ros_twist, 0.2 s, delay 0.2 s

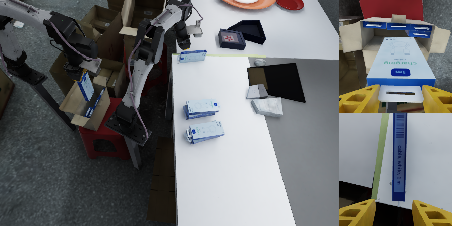R 520 -338 124, 28 -22 -93, -77 -63 -8, 36. L 76 -30 140, -5 2 -100, -95 -30 4, 40. Camera -275 -604 865, 46 17 -87, 47 -88 7

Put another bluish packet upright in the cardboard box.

right_twist: {linear: {x: 0.006, y: -0.001, z: 0.001}, angular: {x: -0.02, y: 0.00, z: 0.01}}
right_gripper: {position: 0.035}
left_twist: {linear: {x: -0.001, y: 0.000, z: 0.000}, angular: {x: 0.01, y: 0.01, z: 0.01}}
left_gripper: {position: 0.035}
